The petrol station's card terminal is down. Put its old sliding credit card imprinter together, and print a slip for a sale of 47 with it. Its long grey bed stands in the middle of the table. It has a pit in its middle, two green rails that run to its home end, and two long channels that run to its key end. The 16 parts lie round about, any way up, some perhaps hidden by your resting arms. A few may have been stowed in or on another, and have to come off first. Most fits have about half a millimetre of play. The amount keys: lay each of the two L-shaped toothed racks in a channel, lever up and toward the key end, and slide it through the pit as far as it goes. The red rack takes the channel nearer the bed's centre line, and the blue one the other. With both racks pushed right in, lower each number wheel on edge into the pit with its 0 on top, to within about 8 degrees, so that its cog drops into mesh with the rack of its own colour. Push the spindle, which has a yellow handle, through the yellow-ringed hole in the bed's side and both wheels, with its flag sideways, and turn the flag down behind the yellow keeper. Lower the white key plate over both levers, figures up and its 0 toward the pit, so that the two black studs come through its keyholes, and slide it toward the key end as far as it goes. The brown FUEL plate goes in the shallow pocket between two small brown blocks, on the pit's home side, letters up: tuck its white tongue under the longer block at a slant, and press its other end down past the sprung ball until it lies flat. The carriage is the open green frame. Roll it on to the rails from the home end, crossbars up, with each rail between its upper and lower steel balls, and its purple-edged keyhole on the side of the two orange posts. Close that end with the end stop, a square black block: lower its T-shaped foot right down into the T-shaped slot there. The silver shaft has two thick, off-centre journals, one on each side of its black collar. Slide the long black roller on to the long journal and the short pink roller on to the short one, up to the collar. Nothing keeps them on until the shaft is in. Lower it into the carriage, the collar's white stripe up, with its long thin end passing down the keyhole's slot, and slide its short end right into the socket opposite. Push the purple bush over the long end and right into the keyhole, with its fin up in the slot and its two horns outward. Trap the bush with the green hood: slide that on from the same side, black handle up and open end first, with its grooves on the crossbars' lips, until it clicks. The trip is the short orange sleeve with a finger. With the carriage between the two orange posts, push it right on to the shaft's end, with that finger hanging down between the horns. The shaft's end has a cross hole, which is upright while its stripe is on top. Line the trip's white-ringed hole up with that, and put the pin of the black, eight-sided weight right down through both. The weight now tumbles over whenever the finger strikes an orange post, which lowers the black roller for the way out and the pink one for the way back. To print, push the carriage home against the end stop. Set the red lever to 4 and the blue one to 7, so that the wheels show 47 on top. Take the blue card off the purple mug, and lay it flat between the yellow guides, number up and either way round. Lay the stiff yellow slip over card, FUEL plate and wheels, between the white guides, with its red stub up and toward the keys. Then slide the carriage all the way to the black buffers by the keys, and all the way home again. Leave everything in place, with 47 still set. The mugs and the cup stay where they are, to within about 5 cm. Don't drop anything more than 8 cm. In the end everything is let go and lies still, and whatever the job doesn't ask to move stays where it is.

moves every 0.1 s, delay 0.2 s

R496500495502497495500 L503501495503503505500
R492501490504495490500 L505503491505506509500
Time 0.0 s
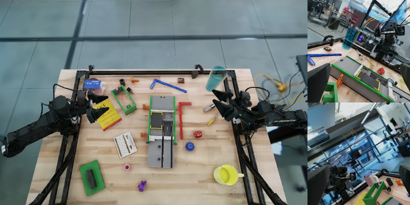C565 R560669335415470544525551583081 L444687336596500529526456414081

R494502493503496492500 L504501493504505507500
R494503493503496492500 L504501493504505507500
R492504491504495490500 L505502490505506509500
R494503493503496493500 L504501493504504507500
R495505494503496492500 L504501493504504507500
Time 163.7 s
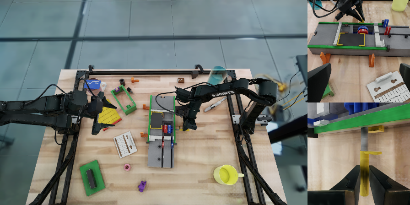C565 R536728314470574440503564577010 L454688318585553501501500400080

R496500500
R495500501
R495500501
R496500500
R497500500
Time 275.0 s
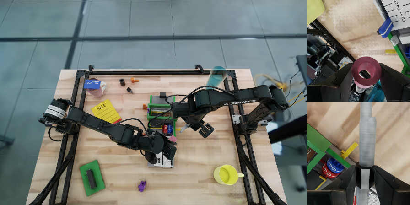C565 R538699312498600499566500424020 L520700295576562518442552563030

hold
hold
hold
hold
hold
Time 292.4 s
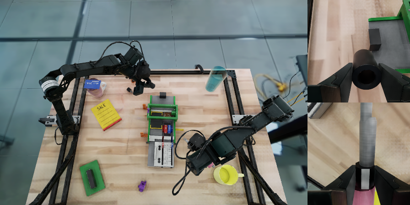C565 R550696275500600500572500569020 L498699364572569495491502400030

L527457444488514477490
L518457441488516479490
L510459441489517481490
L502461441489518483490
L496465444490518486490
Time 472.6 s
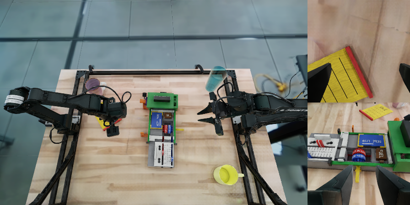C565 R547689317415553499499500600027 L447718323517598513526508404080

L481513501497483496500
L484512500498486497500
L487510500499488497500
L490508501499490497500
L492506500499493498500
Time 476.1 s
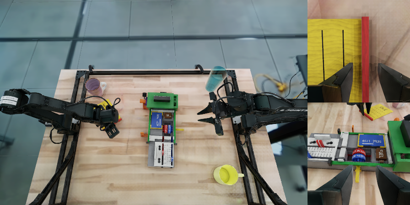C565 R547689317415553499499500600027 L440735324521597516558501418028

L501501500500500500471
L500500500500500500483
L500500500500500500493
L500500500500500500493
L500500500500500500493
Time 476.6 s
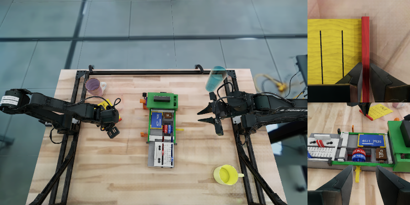C565 R547689317415553499499500600027 L440735324521597516558501418008

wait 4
L500493500
L500486500
L501489500
L500496500
hold
hold
hold
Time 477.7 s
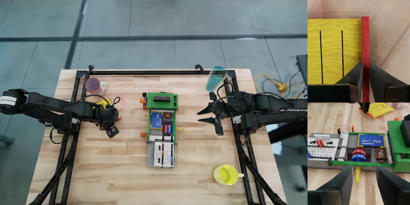C565 R547689317415553499499500600027 L440732324521597516558501418008

hold
L504497499500501500493
L515491496502505499493
L529482490504510498493
L542474483505514496493
L550469476506516495493
L555465467507519495493
L556464459508520494493
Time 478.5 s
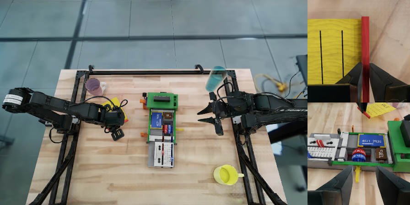C565 R547689317415553499499500600027 L456722318528594517542504410008

L553465453508520494493
L547467450507519493493
L539471450506517494493
L530477454505514495493
L521483464504511496493
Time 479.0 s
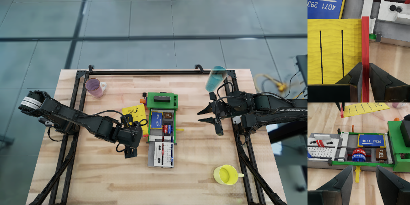C565 R547689317415553499499500600027 L481706294543589516510513401008

L512490478502507497493
L505496492
hold
hold
hold
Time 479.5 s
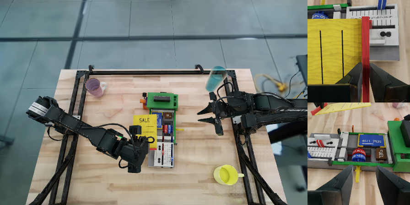C565 R547689317415553499499500600027 L487702284548586514500516401008

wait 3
L503502501500500502493
L512506504499500505493
L523511508497501509493
L531517513495502512493
L534521517493502513493
L533524520492502512493
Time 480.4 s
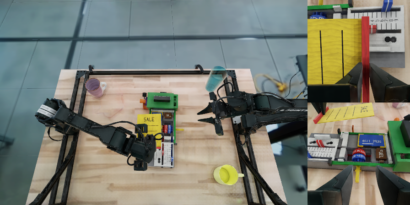C565 R547689317415553499499500600027 L495706287538592511498512401008

L529524522492502511493
L522520519493501509493
L513513512495501505493
L505505504498500502493
hold
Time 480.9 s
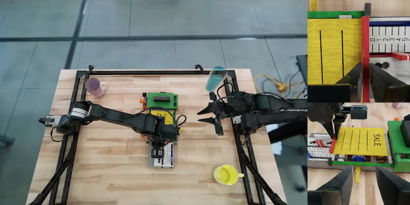C565 R547689317415553499499500600027 L507717297522598499495500400008

hold
hold
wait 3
L500501502500500499493
L500502503
L500504504500500498493
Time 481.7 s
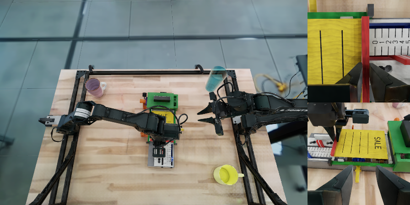C565 R547689317415553499499500600027 L508717297522598498495499400008

L500503504
L500504504501500498493
L500504504
L500504504501500499493
L500502502
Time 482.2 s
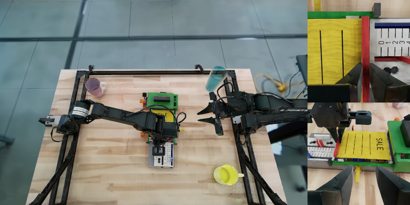C565 R547689317415553499499500600027 L508719299525597499496500400008

L499503501
L499504500
L500505500
L500505500
L500505500
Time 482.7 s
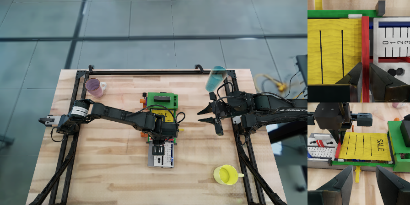C565 R547689317415553499499500600027 L508721299526597499496500400008

L499503500
hold
hold
hold
hold
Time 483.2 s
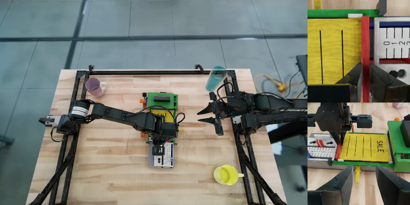C565 R547689317415553499499500600027 L508722299526597499496500400008

L500501500500500500514
L500501501500499500510
L500501500500500500508
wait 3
L496491500
L494480500
L495479500500500499540
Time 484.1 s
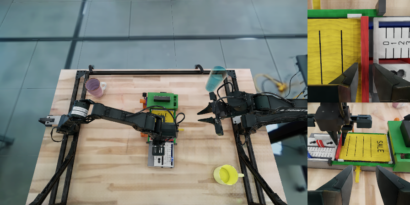C565 R547689317415553499499500600027 L507721299526597499495500400017

L498483499500500499540
L499492499500500499540
L500495500500500499533
L501498499500500500521
L501498499500500500509
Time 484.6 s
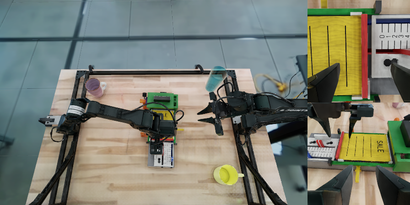C565 R547689317415553499499500600027 L505715300526597499496501400071

L501498499
hold
hold
hold
L501493511499500498500
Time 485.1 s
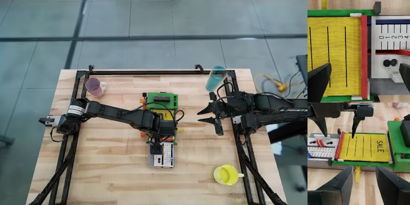C565 R547689317415553499499500600027 L506715300525597500496501400080

L501478540497500495500
L497461575497500490500
L489451596498500486500
L479449597500501485500
L473456581502501486500
L478471552503500490500
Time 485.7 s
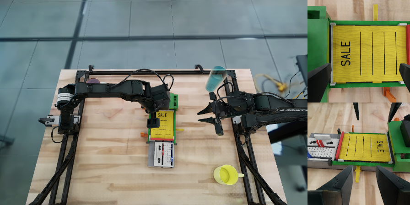C565 R547689317415553499499500600027 L502696335542591496496498400080

L490489520501500496500
L498498503
hold
hold
hold
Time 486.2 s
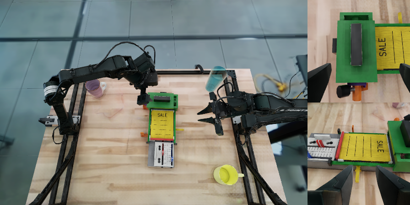C565 R547689317415553499499500600027 L496688348550587498496500400080

L510515502
L528544508
L531552509
L516531505
L504507501
hold
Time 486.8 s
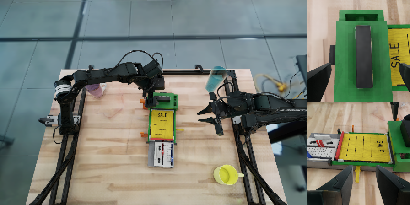C565 R547689317415553499499500600027 L505704350549587497495500400080

hold
hold
hold
L501502500500500500460
L502505500500500500460
L504506500500500500462
